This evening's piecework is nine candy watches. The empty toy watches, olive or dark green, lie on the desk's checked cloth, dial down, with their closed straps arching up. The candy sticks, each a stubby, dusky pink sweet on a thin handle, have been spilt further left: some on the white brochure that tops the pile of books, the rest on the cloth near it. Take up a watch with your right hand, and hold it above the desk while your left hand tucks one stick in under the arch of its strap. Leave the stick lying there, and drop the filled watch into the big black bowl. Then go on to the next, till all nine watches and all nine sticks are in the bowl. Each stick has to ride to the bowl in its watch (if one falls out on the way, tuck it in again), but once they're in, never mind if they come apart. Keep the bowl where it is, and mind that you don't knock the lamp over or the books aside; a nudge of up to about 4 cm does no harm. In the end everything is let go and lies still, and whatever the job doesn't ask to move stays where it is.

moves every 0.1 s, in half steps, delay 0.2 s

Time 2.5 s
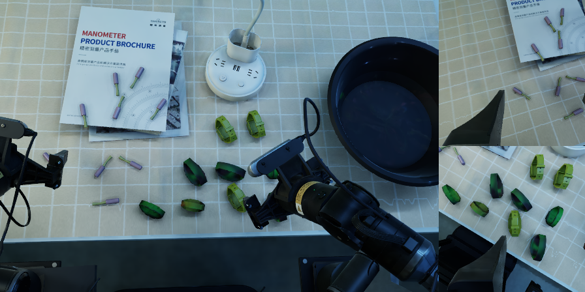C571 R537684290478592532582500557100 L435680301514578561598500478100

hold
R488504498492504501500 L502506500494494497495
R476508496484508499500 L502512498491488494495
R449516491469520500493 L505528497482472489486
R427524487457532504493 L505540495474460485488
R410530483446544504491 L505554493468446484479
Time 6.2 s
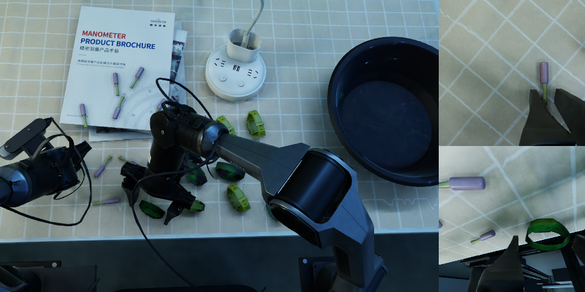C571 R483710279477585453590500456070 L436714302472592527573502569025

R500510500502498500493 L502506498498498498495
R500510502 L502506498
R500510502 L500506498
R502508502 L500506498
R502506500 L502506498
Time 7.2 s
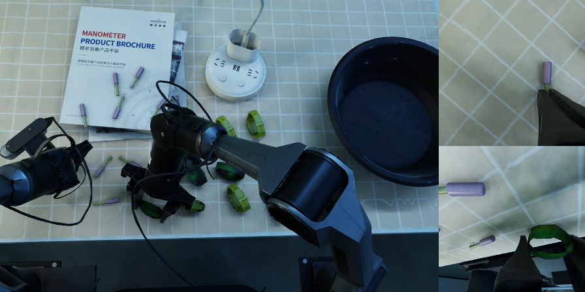C571 R482712279477585453590501457052 L437715302473592528573500569005

R500500500500500500492 L499504496
L499504496
L499504496
R500484500 L497486495
R500468500 L497466495
R489444516502518498490 L501440492491518502496
R477420534505536497490 L509416494488532500496
R464416554507554497490 L519422495482556497496
R457424565507566497490 L522438490478568496496
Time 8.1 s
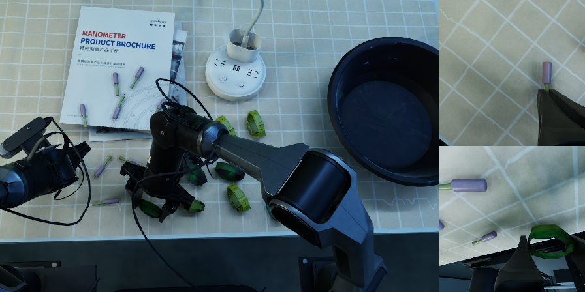C571 R481709280475586455588500453052 L436711300473593525576504565005

R456432571502572498490 L525454488479578494496
R455436577502576502490 L526462489481580490496
R460442574501568504490 L528464491486582487496
R464446565501558506490 L530466491488582486496
R475456550501542506490 L530466491495582483496
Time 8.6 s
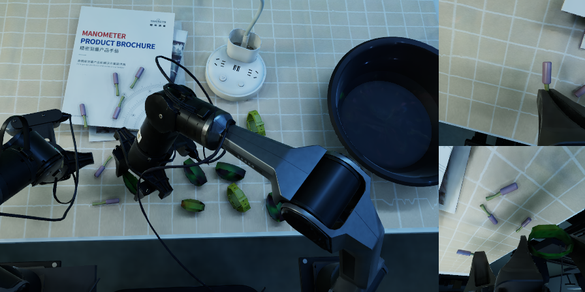C571 R472697291462587470560498420051 L439702296487598518597509521005

R483464540503530505490 L530464493499582482496
R491472527503518505490 L530464493504584480496
R496478522504510503490 L530464493508584479496
R497480516504506503490 L532464494515584476496
R499480516506504503490 L532464492519582475496
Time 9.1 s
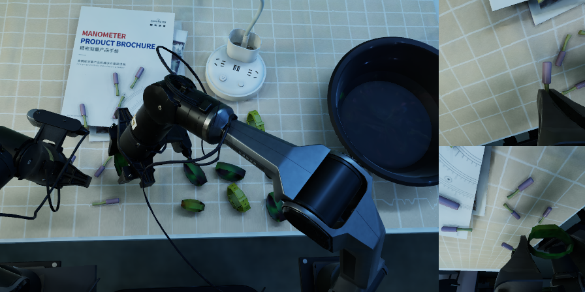C571 R468693297455587479539498408051 L443698293509599511591496459005

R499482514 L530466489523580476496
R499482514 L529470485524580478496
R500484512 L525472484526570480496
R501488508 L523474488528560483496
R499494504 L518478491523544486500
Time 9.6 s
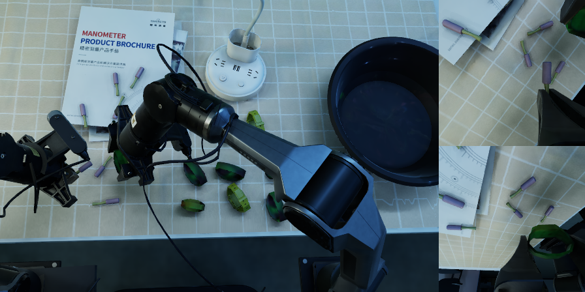C571 R467692298454587480538499408051 L446695292529595512559492420003

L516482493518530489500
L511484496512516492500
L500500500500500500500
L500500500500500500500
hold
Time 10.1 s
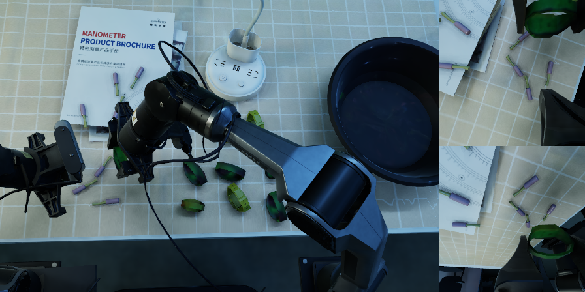C571 R467691299453586482538501407051 L448693291539591513537498407000

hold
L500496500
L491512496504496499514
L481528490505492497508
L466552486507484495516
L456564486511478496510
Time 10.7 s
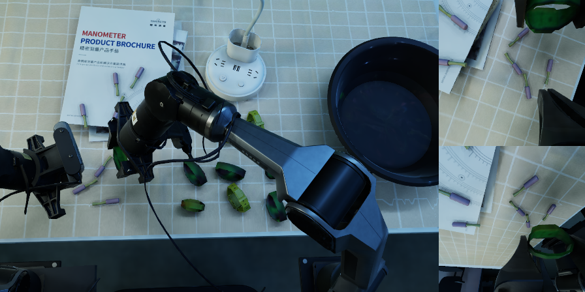C571 R467691299453586482538501407051 L447697289538592512540495408010

L461554491513480498511
L470540497510484500506
L485518505508490499500
L493504507506496499500
L499498506
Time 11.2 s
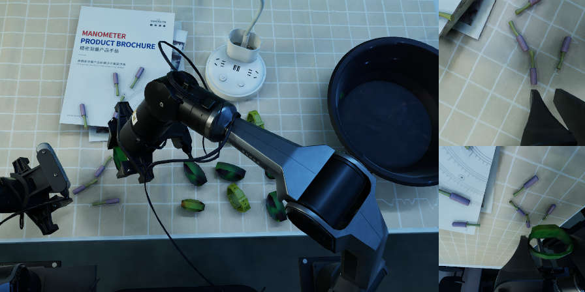C571 R467691299453586482538501407051 L440707286537591520550498413024

L499498504
hold
hold
hold
hold
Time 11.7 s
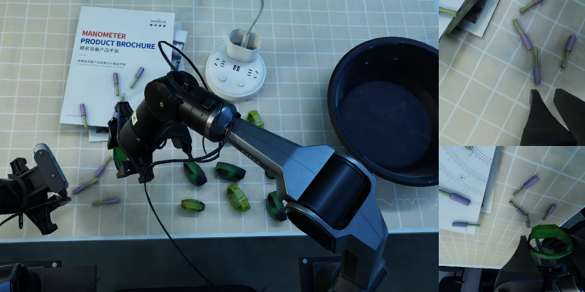C571 R467691299453586482538501407051 L439707287538590522551500414024

L509508506
L518516511500498500500
L527528517
L533536522
L523534517
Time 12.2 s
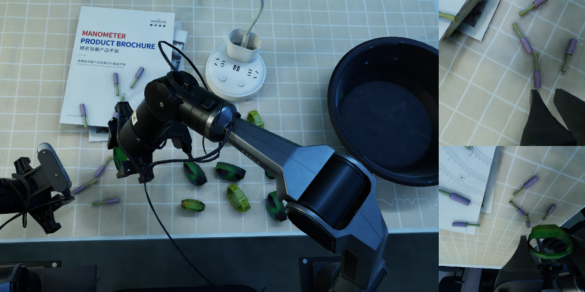C571 R467691299453586482538501407051 L442709288538590522551500414024

L512530510
L503516505
L502508500
L502504498500502502495
L500504498498500502495
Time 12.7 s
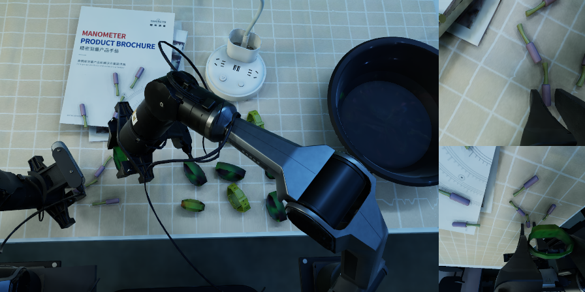C571 R467691299453586482538501407051 L445715290538590523552500415024

L501502496
L501502496
L501502496
L498502498
L498502498500502502481
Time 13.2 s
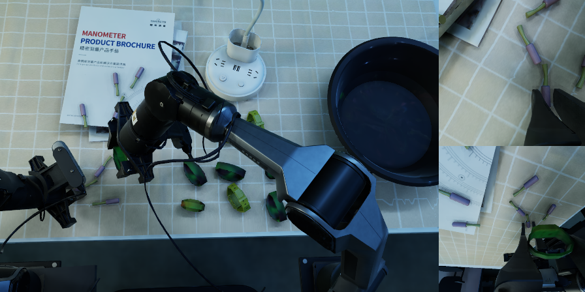C571 R467691299453586482538501407051 L445715290538590523553499415020

L498502498500502502481
L501502496500502502493
L501502496500502500493
L501502496500502500493
L501502496
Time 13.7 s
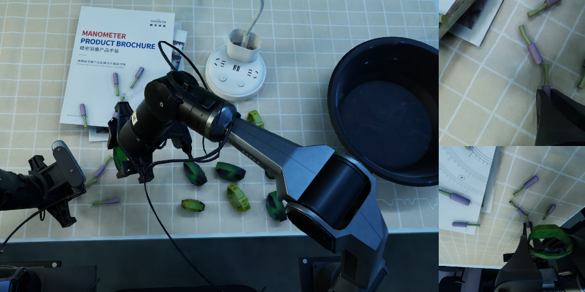C571 R467691299453586482538501407051 L445715291537590523553500415009

L499502496
L499486496
L501468496499498496493
L509430498498504498493
L517394505502510498493
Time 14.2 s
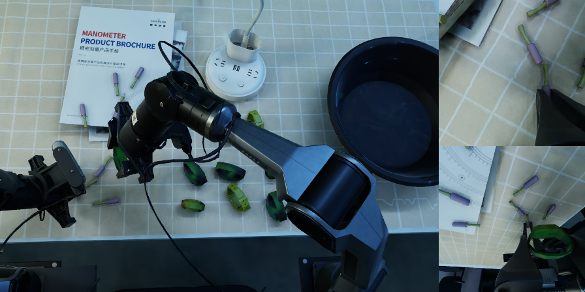C571 R467691299453586482538501407051 L445714290537590522553500415009

L532386512502522500493
L545396510500530502493
L541422510500526502493
L531442508502518500493
L517464505502510500493
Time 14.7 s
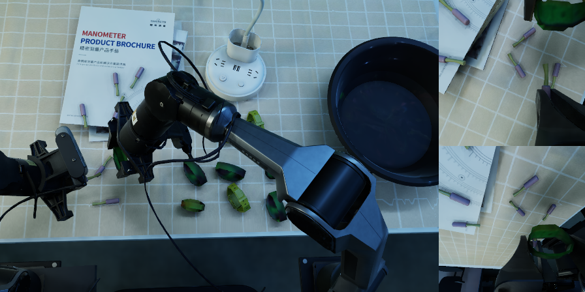C571 R467691299453586482538501407051 L451696292539591516540498408009

L509476504
L505482505
L503484505
L503484505
L503486505
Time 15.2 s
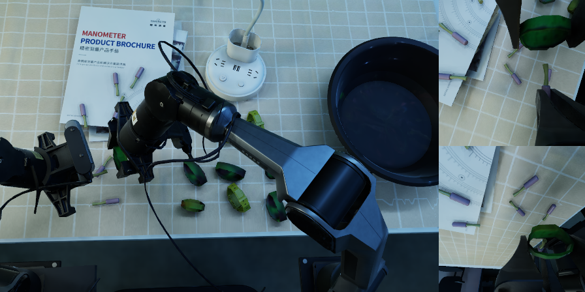C571 R467691299453586482538501407051 L452693292539591514536498407009

L503488505
L502492502
L502494502
hold
hold
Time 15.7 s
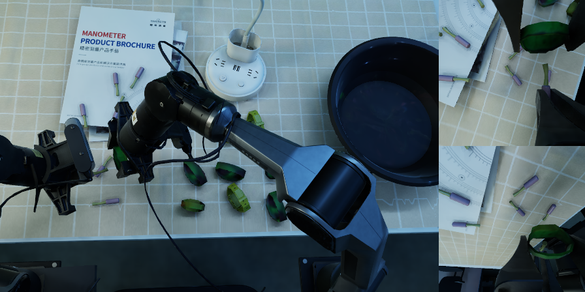C571 R467691299453586482538501407051 L453692292540591514536499407009

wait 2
L500496502502500490493
L501492504503500482493
L504486511510498467493
L510484510515498454493
L528488513515498460493
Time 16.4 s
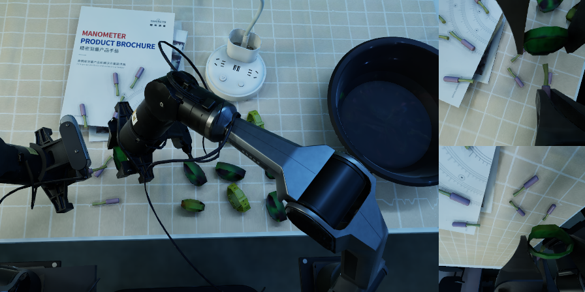C571 R467691299453586482538501407051 L453690294546587517537499407009

L546490517514500470493
L556498518507498483493
L559508523501496492493
L547516519496494497493
R493496493 L542514514494496497493
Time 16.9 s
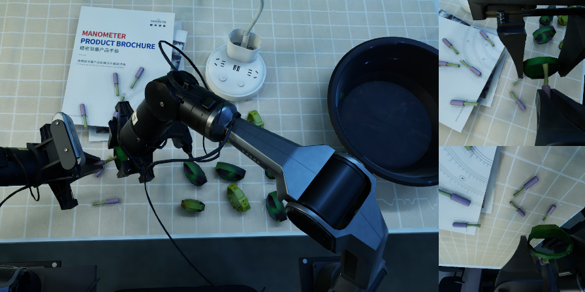C571 R468691300454587482537501407051 L460688297562575525536501407009

R491494492 L521516508494496499493
R493494493 L507516505494496499493
R493492495 L500516502494496501493
R495494495 L498516500494496501493
R494494497 L498516500494496501514
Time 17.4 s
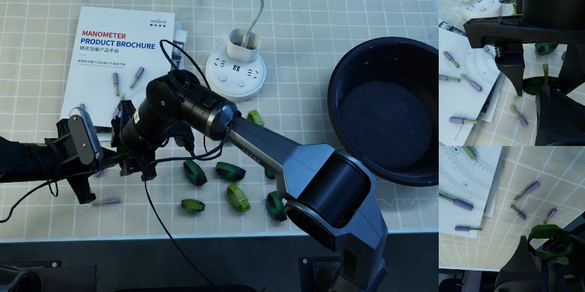C571 R469692300454587482537501407051 L466687300563573526536502407009

R496494497 L498516500496498501514
R496496497 L498514500496498501509
R503502505 L500508500
R509506508
R509506506
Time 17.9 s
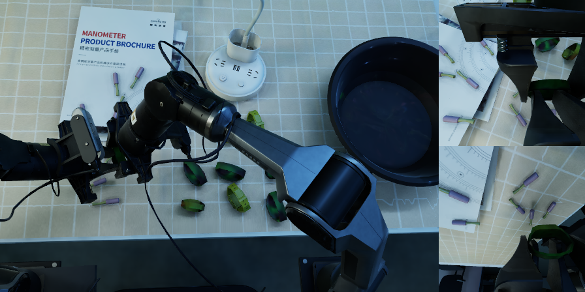C571 R467690299452586481537501407051 L466689299562574524537499407021

R507506505 L485500495
R507506505 L470498488
R506504503 L440498475500502502500
R506504501 L418496459501506504500
R519502506498502498490 L430534436496520520500
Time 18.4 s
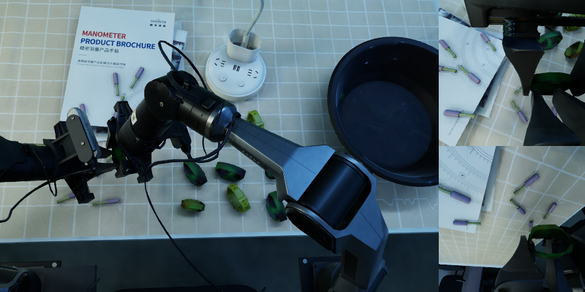C571 R467690299452586482537501407051 L461690299561575526541498409021

R533502510 L454574420493532535500
R567498522497508495490 L471586424490536541500
R592496531497512493490 L475580438493534539500
R617494540495516493490 L479558461495526528500
R631492540495518495490 L484540475494518519500
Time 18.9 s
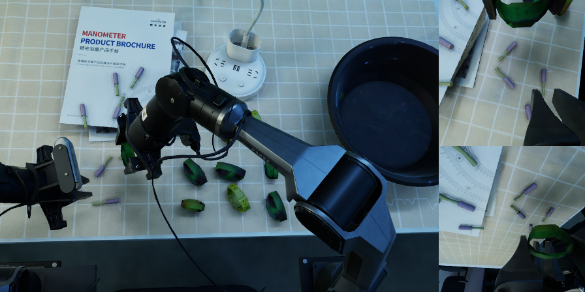C571 R475689303453587484533501406051 L451701286549586513524500403021

R639494542495520495490 L491522484496512509500
R639492540494522497490 L496510491499508506500
R637492537494526499490 L497504493
R637490537496528501490 L497502495
R636490537498530502490 L497502495
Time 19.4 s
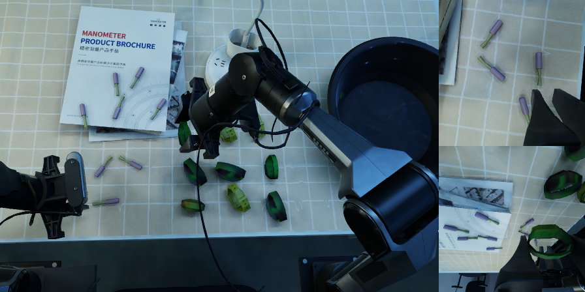C571 R502686313453588491517499401051 L449706284543590508517500402021

R634490537497530504490 L497502495
R634492537497532504490 L497500495
R634492537499532504490 L499500496
R634492537499534504490
R634492537502536502490
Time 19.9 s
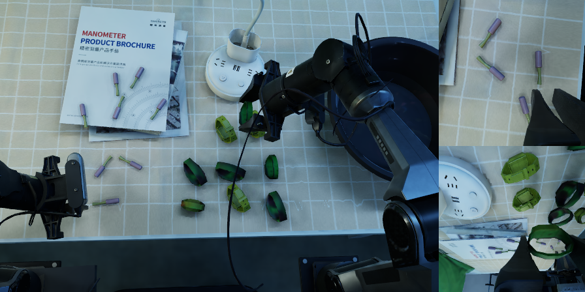C571 R531683323450587504493500400051 L449707284542590507516500401021

R632496534500540502490
R632500536498546502490
R632502536497548504490
R633502541497552504490
R634506545497550504490
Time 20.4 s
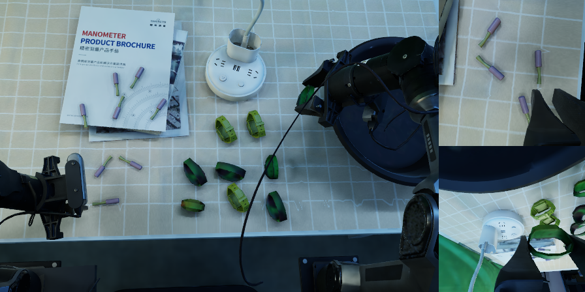C571 R559681333454586521463503407051 L449707283542590507516500401021

R634508547497550504490
R626528546497534504490
R620548542496520501490
R599578535496498501490
R580596527498480502490
